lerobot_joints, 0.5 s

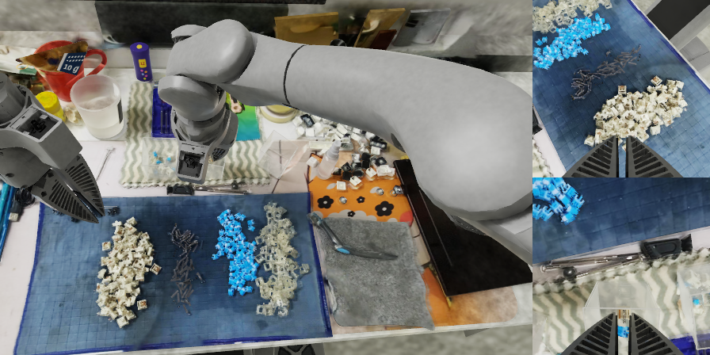R joints 12 1 -130 -54 2 17 54, 636 -3 54, 28 -8 -96, 26 96 0, 11. L joints -25 36 145 -65 -49 -31 -69, 493 183 121, -25 -35 -90, -82 58 0, 7. Camera 179 27 764, 48 -16 -86, -12 -99 12
{"right_j1.pos": 12.5, "right_j2.pos": 1.1, "right_j3.pos": -130.0, "right_j4.pos": -54.4, "right_j5.pos": 2.0, "right_j6.pos": 16.6, "right_j7.pos": 54.2, "right_grip.pos": 9, "left_j1.pos": -24.5, "left_j2.pos": 35.7, "left_j3.pos": 145.2, "left_j4.pos": -65.4, "left_j5.pos": -49.5, "left_j6.pos": -31.4, "left_j7.pos": -68.7, "left_grip.pos": 6}

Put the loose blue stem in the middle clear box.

{"right_j1.pos": 12.5, "right_j2.pos": 1.0, "right_j3.pos": -130.1, "right_j4.pos": -54.4, "right_j5.pos": 1.6, "right_j6.pos": 17.0, "right_j7.pos": 53.8, "right_grip.pos": 21, "left_j1.pos": -24.5, "left_j2.pos": 35.7, "left_j3.pos": 145.2, "left_j4.pos": -65.4, "left_j5.pos": -49.5, "left_j6.pos": -31.4, "left_j7.pos": -68.7, "left_grip.pos": 6}
